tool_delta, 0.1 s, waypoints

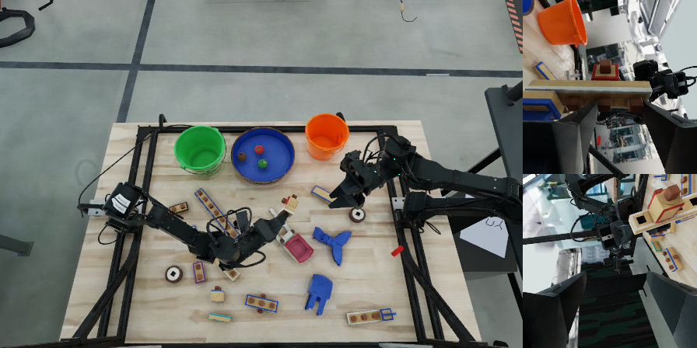R 172 737 275, -87 11 -48, 15 99 -4, 64. L 47 818 254, 80 -2 60, 11 -98 -17, 45. Camera 1021, -1 90 43, 100 2 0

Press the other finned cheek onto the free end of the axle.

R443559568456484547501 L500500501500500500484
